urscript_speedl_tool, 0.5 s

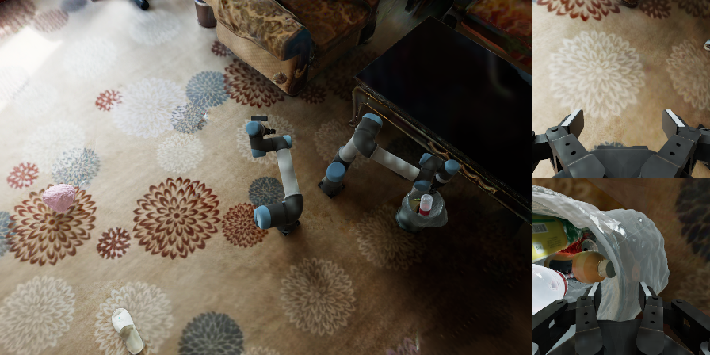R 997 2070 994, 0 100 0, 47 0 88, 42. L -15 1897 1293, 23 85 48, 97 -19 -12, 85. Camera 2345, 0 89 46, 100 0 0

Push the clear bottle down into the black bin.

speedl(in_tool([0.000, -0.001, -0.076, 0.00, 0.00, 0.00]), a=5) # right
rq_move(128) # right
speedl(in_tool([0.000, 0.000, 0.000, 0.00, 0.00, 0.00]), a=5) # left
rq_move(0) # left
